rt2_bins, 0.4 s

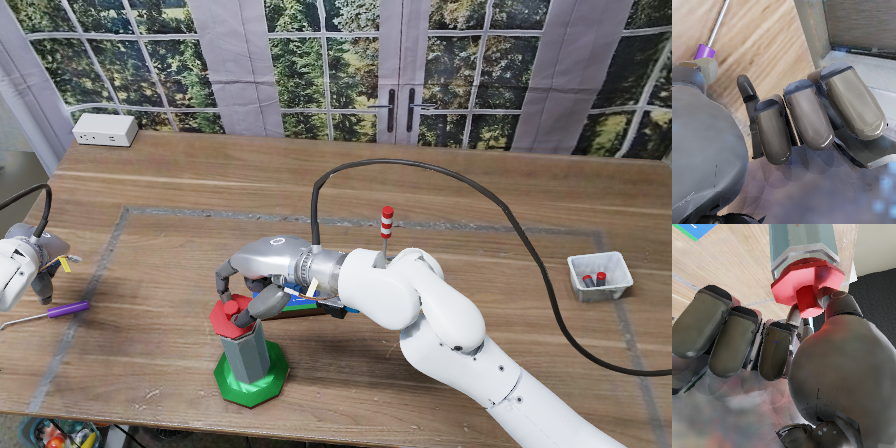R 416 132 213, -18 43 -88, -90 -43 -3, 19, tips -55 -148 230, -54 -177 230, -27 -144 133, -6 -146 124, 10 -148 125. L 525 506 85, -17 50 -85, 95 31 0, 21, tips -60 149 221, -59 178 222, -29 150 123, -9 152 120, 9 156 115. Camera 20 -27 878, 65 1 -76, 2 -100 0

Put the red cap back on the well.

0 128 127 126 136 133 127 255 128 128 128 128 128 128 128 128 128 128 128 128 128 128 128 126 132 132 128 128 128 193 128 128 128 128 128 128 128 128 128 128 128 128 128 128 128
